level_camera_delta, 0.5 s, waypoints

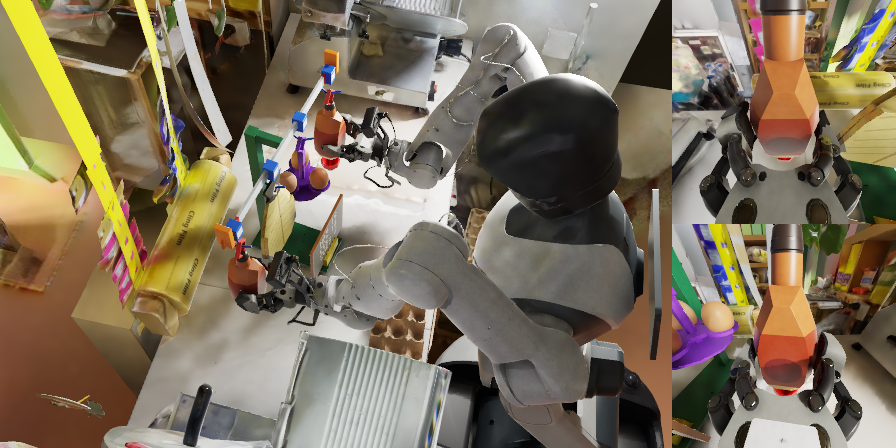R -11 1155 1021, -95 -14 27, 28 -1 96, 84. L -180 1156 621, -97 6 22, 22 0 97, 84. Camera 1335, 0 84 55, 100 -1 0

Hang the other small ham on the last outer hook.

R496502503500500501471 L496505501500500500471
